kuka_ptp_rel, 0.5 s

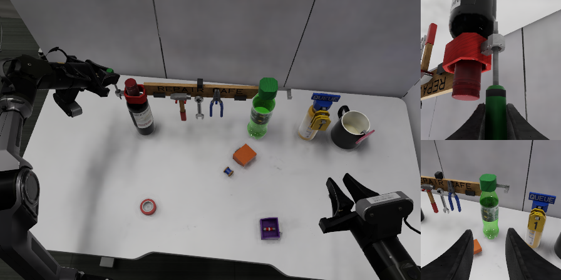R joints 20 37 -35 6 21 -7, 237 -221 348, 89 37 -28, 37 -93 -5, 26. L joints 15 108 -94 -48 58 -107, 491 304 264, 58 -49 -66, 63 77 -2, 17. Camera -4 -7 938, 46 5 -89, 12 -99 0

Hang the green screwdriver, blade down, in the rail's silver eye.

R: GRIP(26.4)
L: PTP_REL {A1 0.05, A2 0.82, A3 4.76, A4 -3.02, A5 -3.49, A6 5.31}
L: GRIP(1.0)
